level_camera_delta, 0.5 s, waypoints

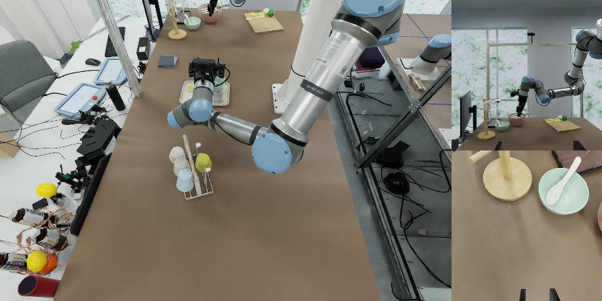R -102 811 1781, -20 96 17, 39 -8 92, 30. L -69 580 868, 5 0 100, 100 0 -5, 83. Camera 1013, 0 82 57, 100 -1 0

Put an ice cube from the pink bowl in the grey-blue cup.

R464522739507516511501 L500500500500500500499
